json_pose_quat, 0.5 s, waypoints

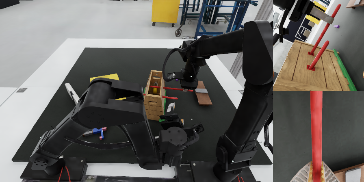R 352 -218 105, 25 -4 -97, 95 -15 26, 7. L 180 -149 119, 97 -26 0, -13 -49 -86, 90. Camera -208 -4 563, 76 3 -65, 4 -100 0
{"right": {"position": [0.352, -0.218, 0.105], "rotation": [0.100, 0.753, 0.645, 0.083], "gripper": 0.007}, "left": {"position": [0.180, -0.149, 0.119], "rotation": [0.266, -0.565, 0.427, -0.654], "gripper": 0.090}}

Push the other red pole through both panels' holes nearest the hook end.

{"right": {"position": [0.355, -0.205, 0.106], "rotation": [0.093, 0.754, 0.644, 0.087], "gripper": 0.000}, "left": {"position": [0.179, -0.149, 0.120], "rotation": [0.266, -0.562, 0.428, -0.656]}}
